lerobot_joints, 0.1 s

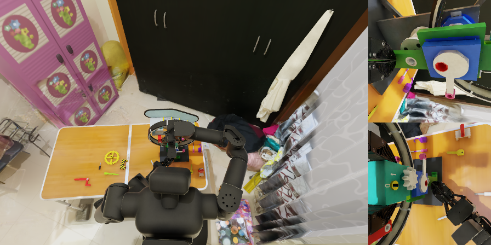R joints -87 -23 90 -101 24 -14 83, 439 24 323, 26 2 -97, -6 100 1, 68. L joints -1 30 -46 -84 20 -14 4, 419 30 106, 77 -58 -26, -60 -80 0, 0. Camera -142 -42 1521, 52 -1 -85, 2 -100 2
{"right_j1.pos": -86.9, "right_j2.pos": -23.3, "right_j3.pos": 90.4, "right_j4.pos": -100.9, "right_j5.pos": 23.6, "right_j6.pos": -14.5, "right_j7.pos": 83.1, "right_grip.pos": 65, "left_j1.pos": -0.6, "left_j2.pos": 30.0, "left_j3.pos": -46.2, "left_j4.pos": -84.4, "left_j5.pos": 20.2, "left_j6.pos": -14.2, "left_j7.pos": 4.3, "left_grip.pos": 0}

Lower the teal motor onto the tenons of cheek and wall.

{"right_j1.pos": -87.8, "right_j2.pos": -22.2, "right_j3.pos": 91.2, "right_j4.pos": -98.4, "right_j5.pos": 22.1, "right_j6.pos": -15.6, "right_j7.pos": 82.4, "right_grip.pos": 26, "left_j1.pos": -0.6, "left_j2.pos": 30.0, "left_j3.pos": -46.0, "left_j4.pos": -84.4, "left_j5.pos": 20.2, "left_j6.pos": -14.4, "left_j7.pos": 4.5, "left_grip.pos": 0}
